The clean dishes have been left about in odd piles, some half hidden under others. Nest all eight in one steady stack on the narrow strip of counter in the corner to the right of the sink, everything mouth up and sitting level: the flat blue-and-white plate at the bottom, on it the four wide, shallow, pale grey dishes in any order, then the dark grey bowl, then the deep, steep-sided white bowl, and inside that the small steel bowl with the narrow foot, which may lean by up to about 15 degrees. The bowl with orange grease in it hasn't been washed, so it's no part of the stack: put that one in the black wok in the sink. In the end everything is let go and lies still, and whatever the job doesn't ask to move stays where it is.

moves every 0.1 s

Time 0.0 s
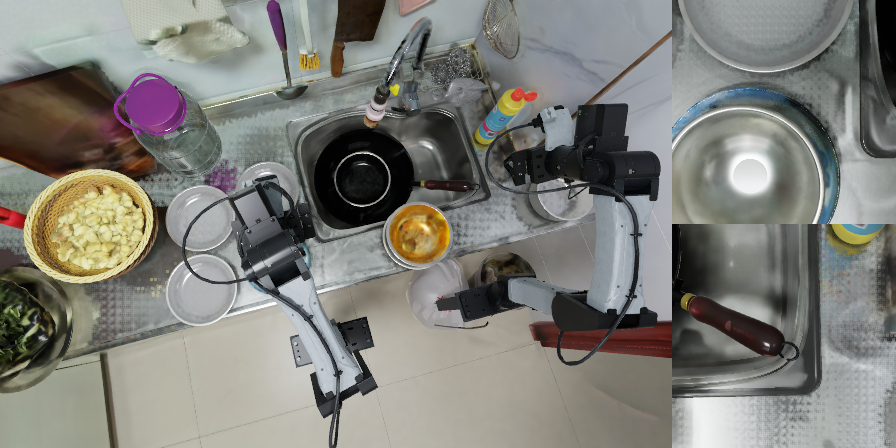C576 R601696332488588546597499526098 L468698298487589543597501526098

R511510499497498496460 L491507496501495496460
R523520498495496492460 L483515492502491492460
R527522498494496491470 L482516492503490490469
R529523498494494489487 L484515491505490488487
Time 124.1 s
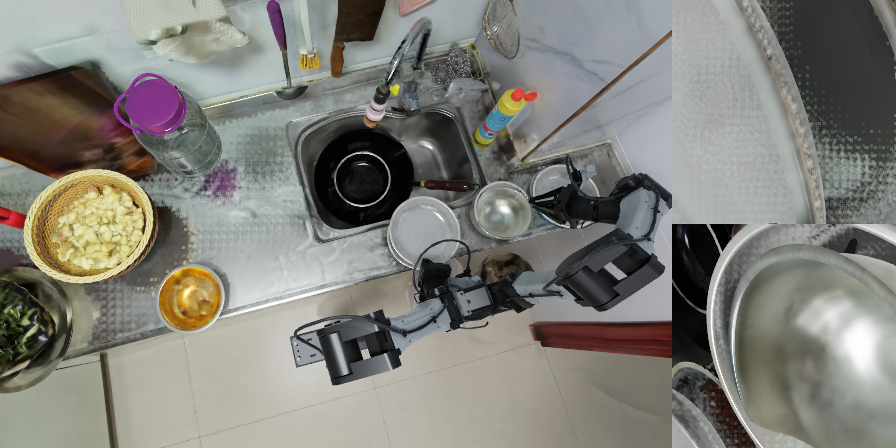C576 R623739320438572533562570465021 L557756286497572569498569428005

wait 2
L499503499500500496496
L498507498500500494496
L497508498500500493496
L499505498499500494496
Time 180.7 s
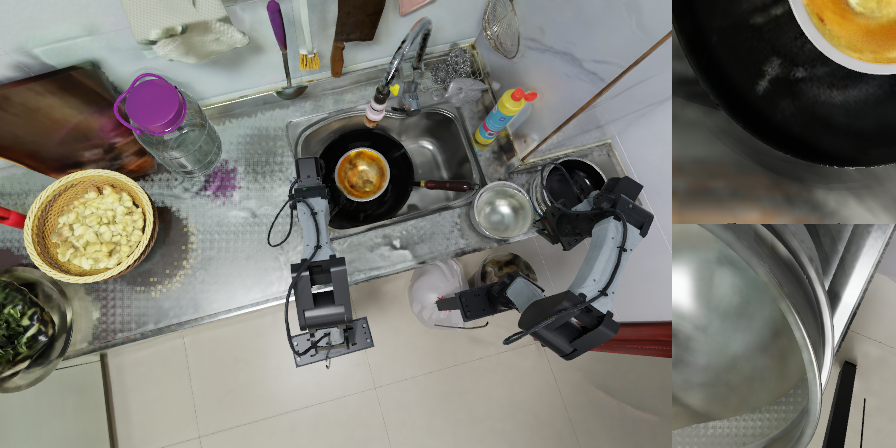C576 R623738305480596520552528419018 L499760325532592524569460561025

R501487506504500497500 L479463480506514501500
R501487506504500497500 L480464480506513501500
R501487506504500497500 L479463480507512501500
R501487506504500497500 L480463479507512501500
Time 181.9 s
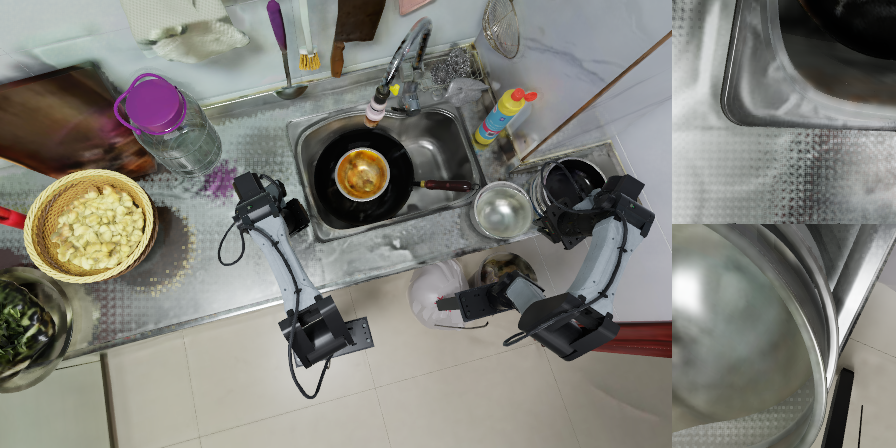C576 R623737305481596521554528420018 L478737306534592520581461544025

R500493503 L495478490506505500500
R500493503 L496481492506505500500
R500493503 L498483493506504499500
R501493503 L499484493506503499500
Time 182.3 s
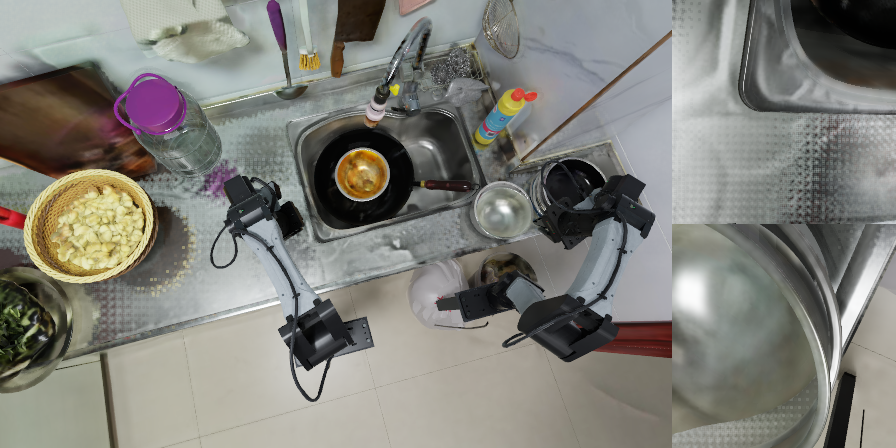C576 R623736306482596522554528421018 L476734304534592520582461542025

R500496502 L499484493505503499500
R500498501 L499483493505503499500
L500484495505503499500
L501487496505502499500
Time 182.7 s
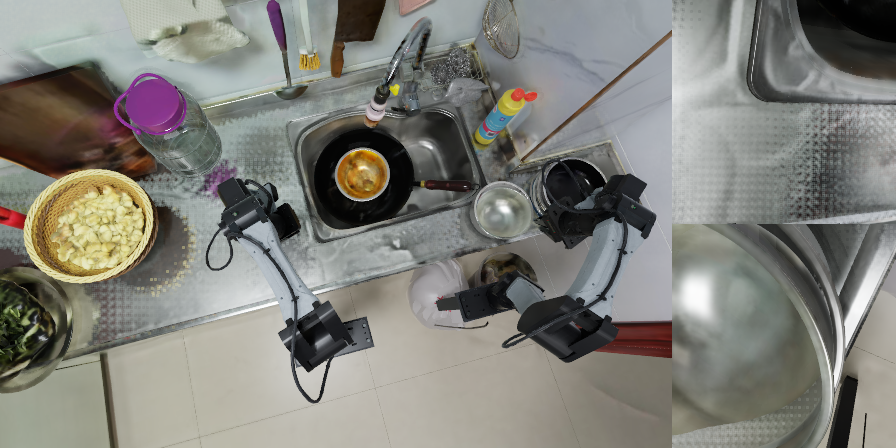C576 R624736306483596523553529420018 L474732302534592520583461540025

L503489497505502499500
L504490497504502499500
L504490497504501499500
L504490497504501499500
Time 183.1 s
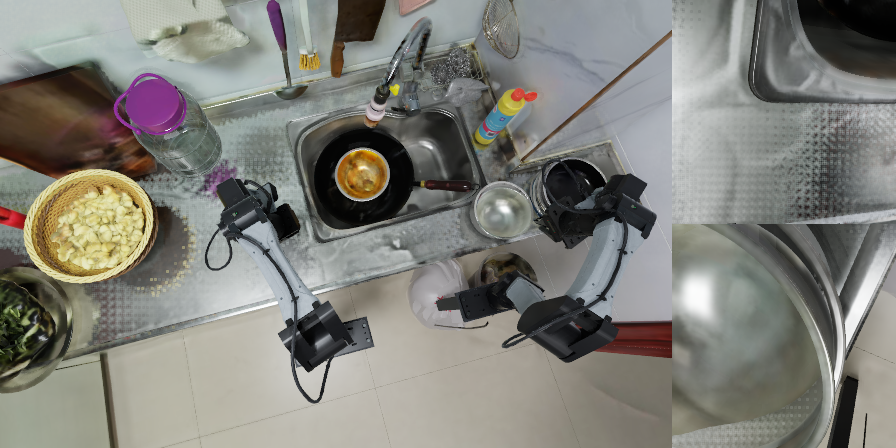C576 R624735306483596523553529420018 L474732302534592520583461539025

L504490497504501498500
L504490497504501499500
L504490498504501499500
L504490498504501499500
L504490498504501499500
L504490498504501499500
L504490498504501499500
L504490498504501499500
L504492498504500499500
L502495499
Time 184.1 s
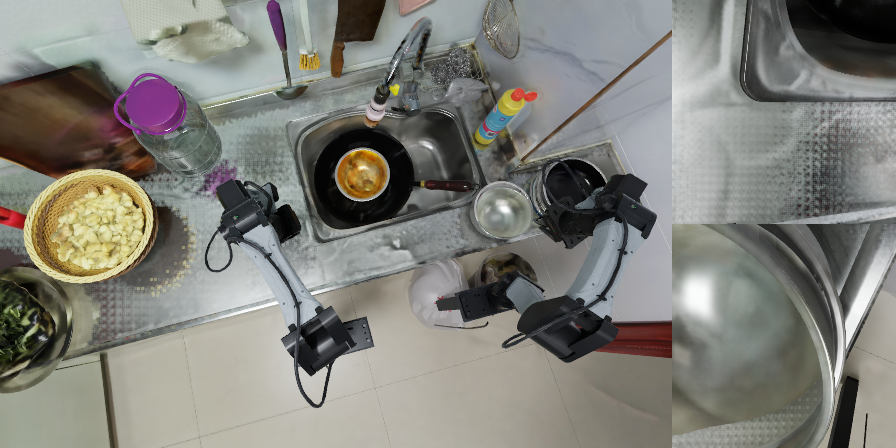C576 R624735306483596523553529420018 L475730302534591523583459537025

L502498499
L502501499
L501501499
L501501498
L501501498
L501502499
L501502499
L501502498
L501501498
L501502498
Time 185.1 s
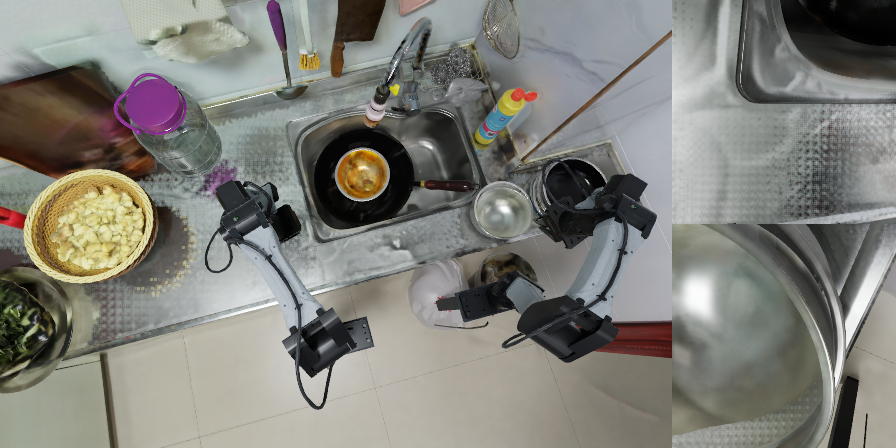C576 R624735306483596523553529420018 L475729302534591524583459537025

R499511497500500500540 L501502499
R499522494500500500540 L501502498
R498533491499500501531 L501502498
R497539487497500502514 L501502498
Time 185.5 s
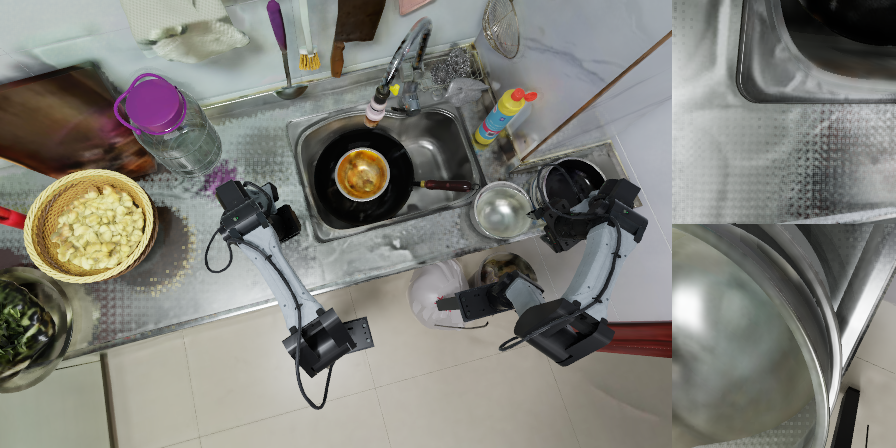C576 R623741306484596525554529421068 L475729302534591524583459537025

R497538488497499502507 L501502498
R497536490 L502502498
R498526492 L502502498
R497523494 L502502498
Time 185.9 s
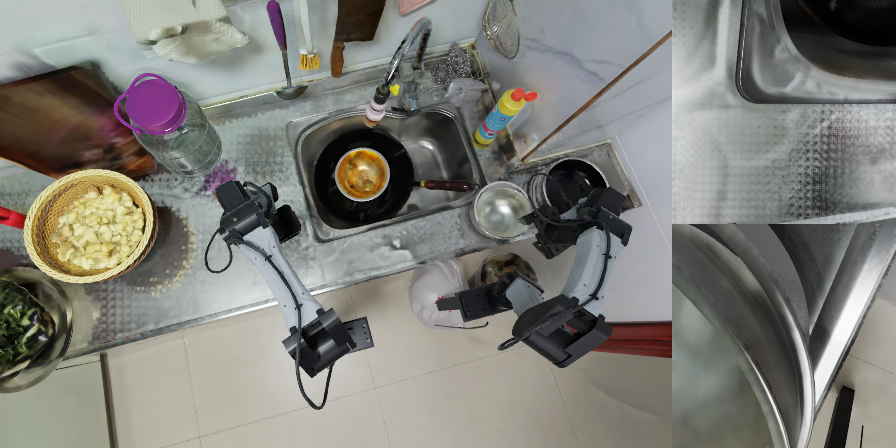C576 R623749304483596524554529421071 L475729302534591524583459537025

R497523497 L502502498
R497520496 L501502498
R496519495497501502500 L501502498
R495519497498501502500 L501502499
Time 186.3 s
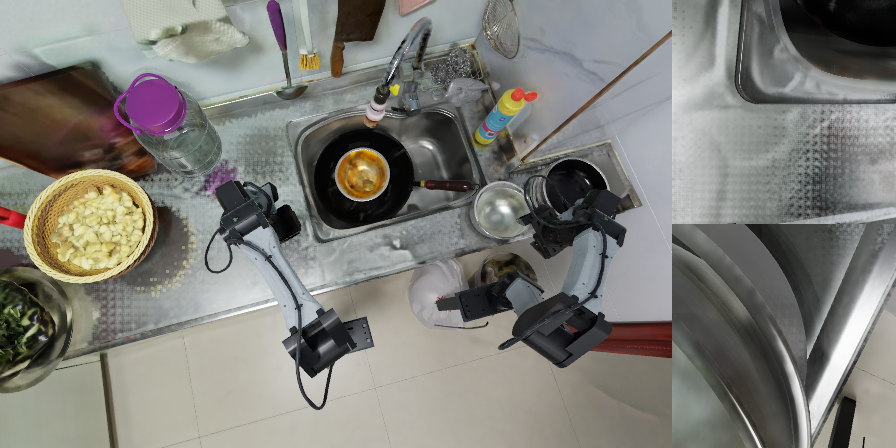C576 R623752305485595525554530422071 L475729302534591524583459537025

R494521496497501502500 L501502499
R494518495496501503500 L501502499
R495516495496501503500 L501502499
R495517496497500502500 L501502499
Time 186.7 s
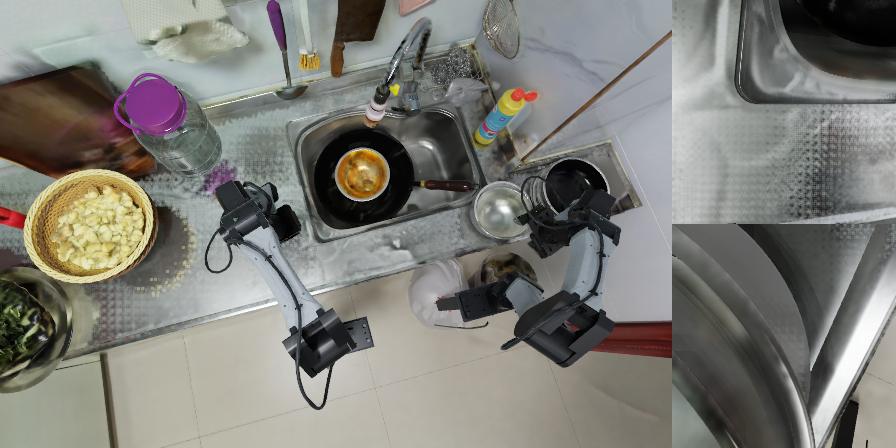C576 R623755306484595526554530421071 L475729302534591525583459537025

R494519496497500502500 L501502499
R494519495496500502500 L501502499
R495516494496501502500 L501502499
R496514493496501502500 L501502499
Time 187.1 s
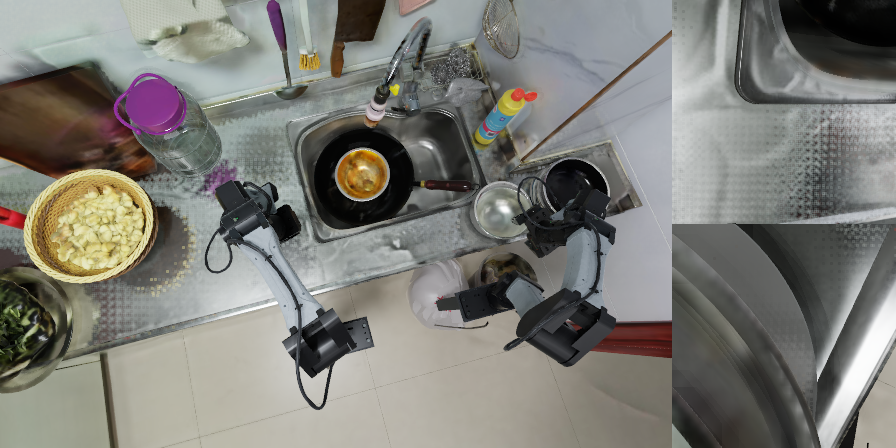C576 R622757306484595526554530422071 L475729302534591524583459537025

R496512493496501502500 L501502499
R496511493496500502500 L501502499
R497511493497500502500
R497511493497500502500
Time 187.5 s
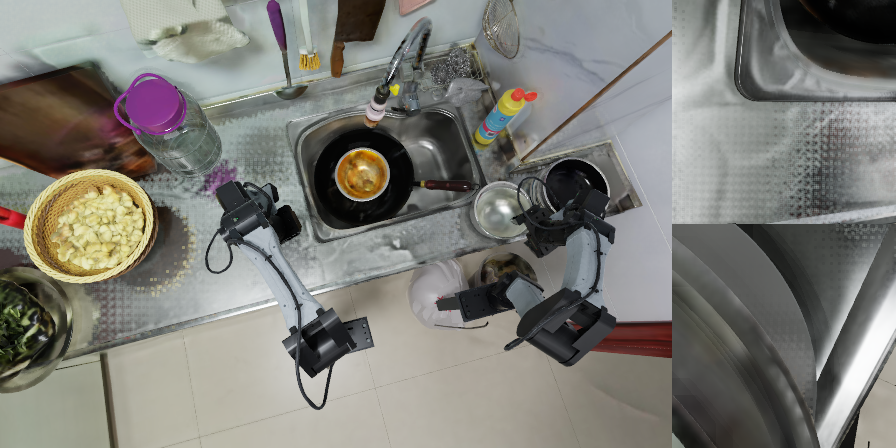C576 R622758306484595525554530421071 L475730302535591524583458537025

R497511493497500501500
R497511493497500501500
R497511493497500502500
R497510494497500501500
R497510494497500501500
R497510494497500501500
R498510494497500501500
R498510493497500501500
R498508494497500501500
R498507495
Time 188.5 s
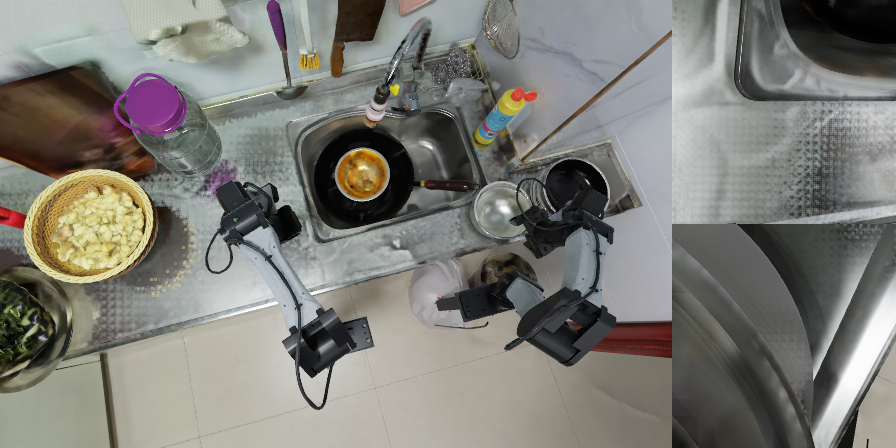C576 R621758306483595525554530421071 L475730302535591524583458537025

R499507495
R499507495
R498507495
R498507495
R499507495
R499507495
R499507495
R499507495
R499507495
R499506496
R500503497
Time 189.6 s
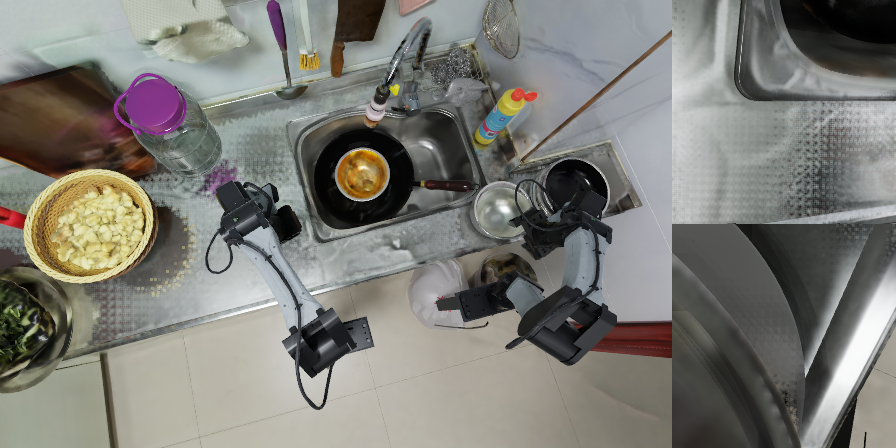C576 R621760305482596523554529421071 L475730302535591524583458537025

R501502498
hold
R501501499
R501502498500501500460
R501503497500500500460
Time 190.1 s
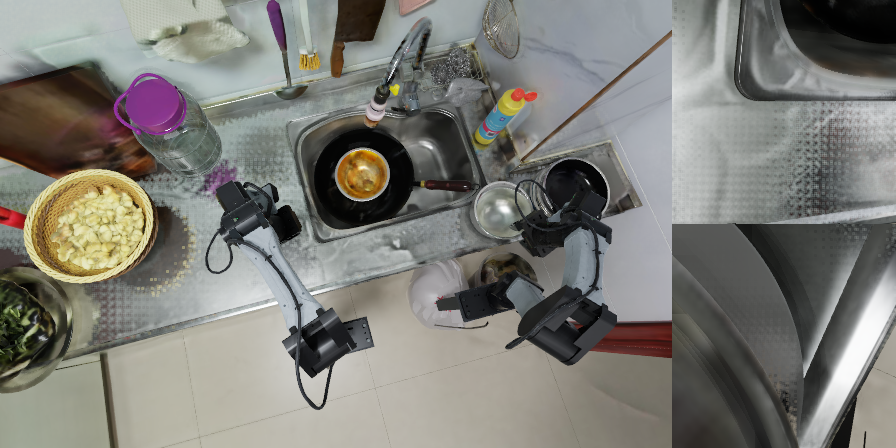C576 R621760305482596523554529421041 L475730302535591524583458537025

R501503497499500500460
R501501499500500500468
R501500500500500500481
R501499501501500500493
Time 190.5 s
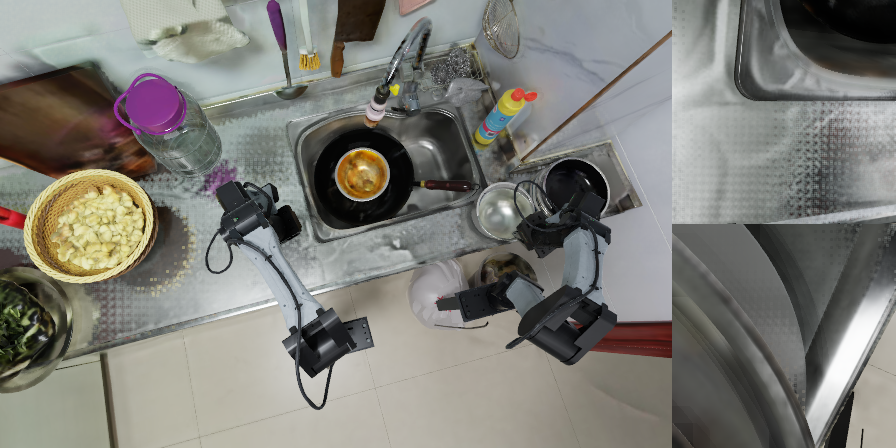C576 R621761304482596522554528420008 L475730302535591524583458537025

R501498501501500500493
R501498502501500500493
R501484502
R501469502
R506452506502502499493
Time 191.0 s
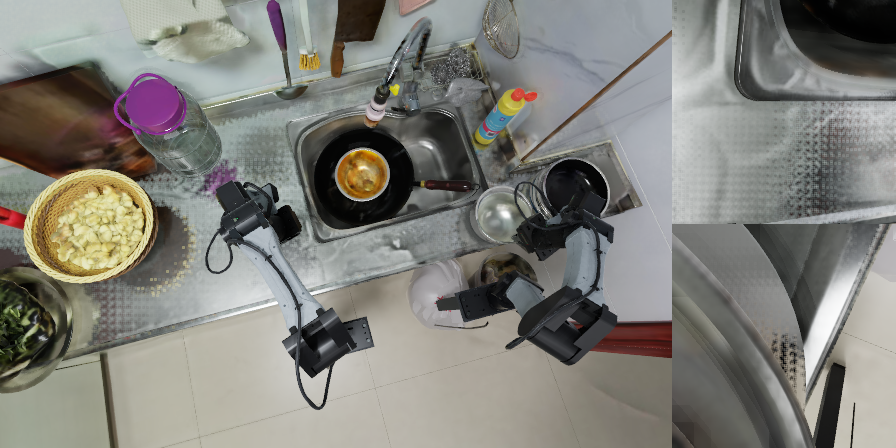C576 R619757301479596516553525419008 L475730302535591524583458537025

R513439516507505496493
R517435518508508496493
R519436515507511497493
R528442515506514498493
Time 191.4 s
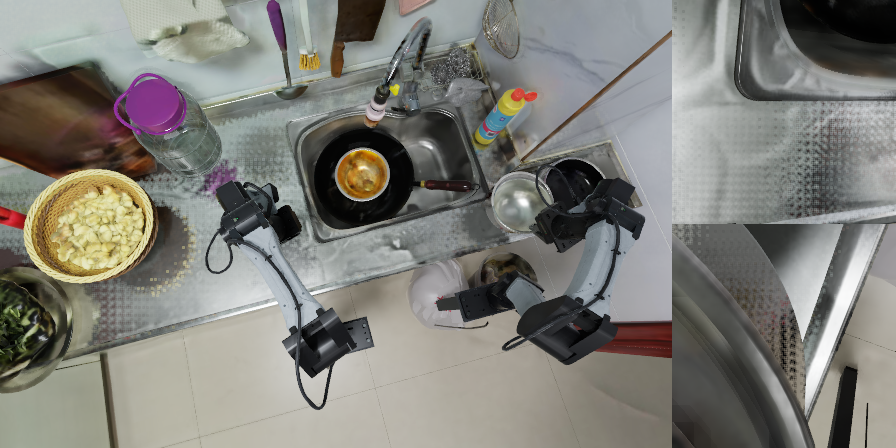C576 R623739305483596520548526416008 L475730302535591524583458537025

R535447515505517498493
R542463515504518498493
R544475513504517498493
R543484511503516499493
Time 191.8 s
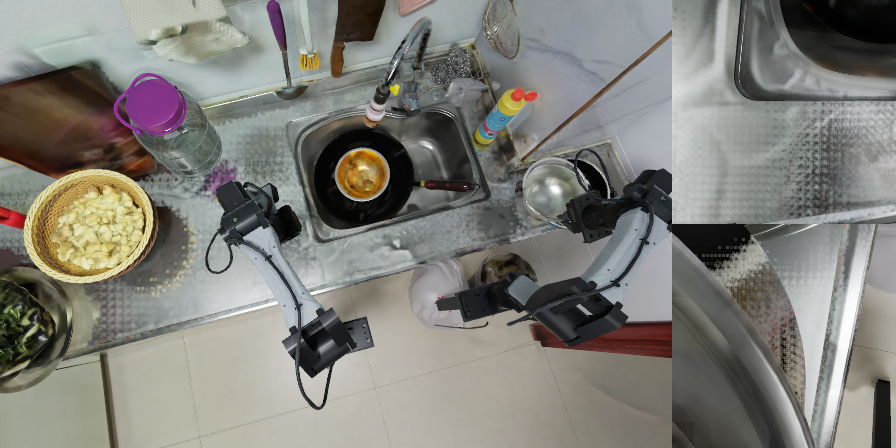C576 R636730308487596523532526409008 L475730302535591524583458537025

R543487512503515499493
R545487515504514498493
R545488515504514497493
R542490516504513497493
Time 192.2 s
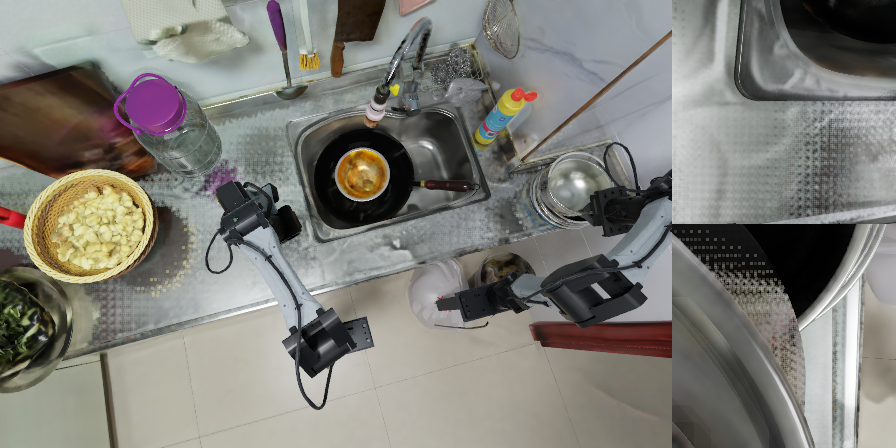C576 R649730312491597524519526405008 L475730302535591524583458537025

R538491515503511498493
R533491514503510498493
R528491512504508497493
R523490510504507497493
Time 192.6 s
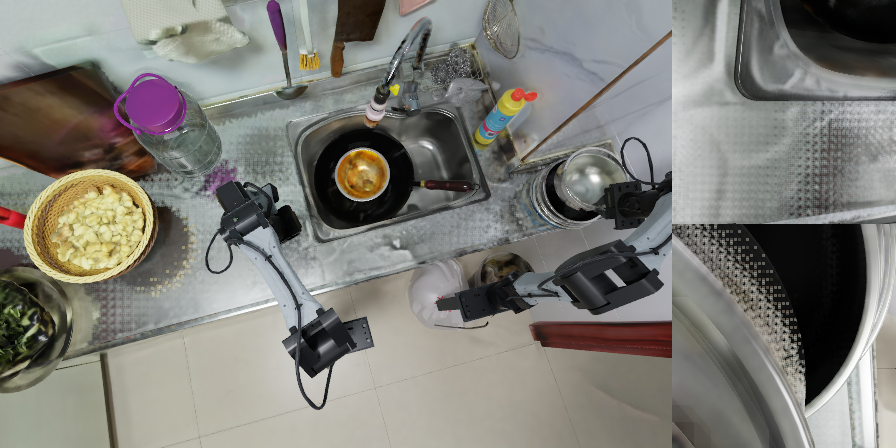C576 R657731315492597524511525404008 L475730302535591524583458537025

R517492507504505497493
R513496506504504497493
R511498505504503497493
R508500503503503499493
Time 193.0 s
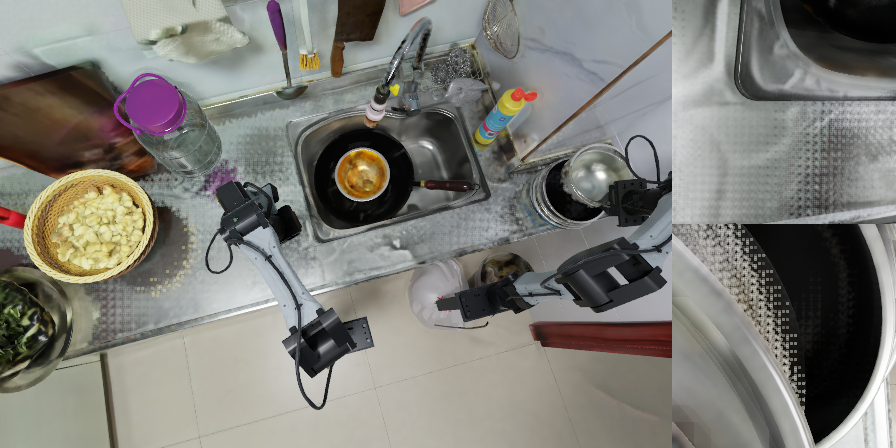C576 R661731317496596527510527404008 L475730302535591524583458537025

R506504500501503500493
R505506500501503501493
R505506500
R504502499
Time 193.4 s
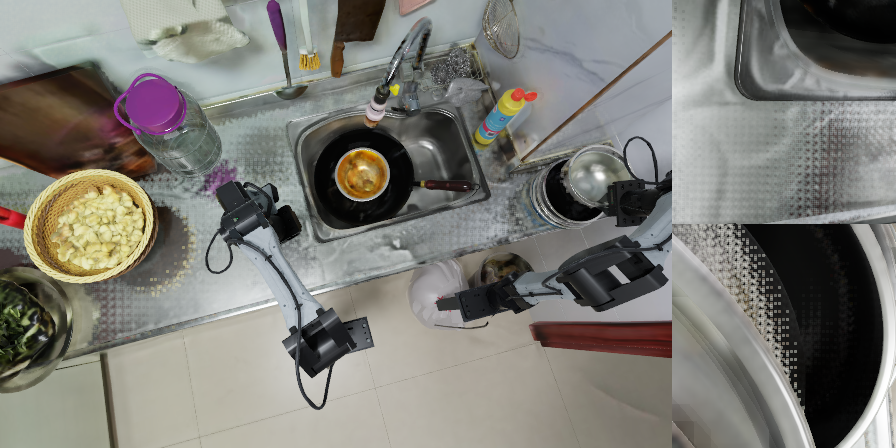C576 R661734317495596526509527404008 L475730302535591524583458537025

R503500499
R504498500
R503498500
R504497500
R504497500
R504497500
R504497500
R504497500
